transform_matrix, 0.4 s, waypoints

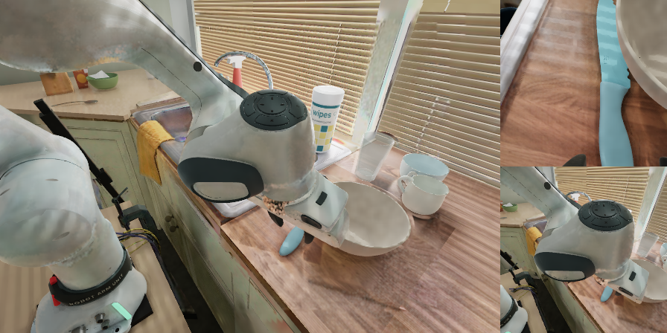R 357 -205 44, 36 9 -93, 24 -97 0, 61. Camera 72 -403 444, 51 64 -57, 79 -62 2
matrix: 0.899 0.243 0.365 0.357 0.225 -0.970 0.092 -0.205 0.376 0.000 -0.927 0.044; gripper: 0.061

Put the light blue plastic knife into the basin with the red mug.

matrix: 0.891 0.255 0.375 0.368 0.235 -0.967 0.098 -0.203 0.388 0.001 -0.922 0.020; gripper: 0.056
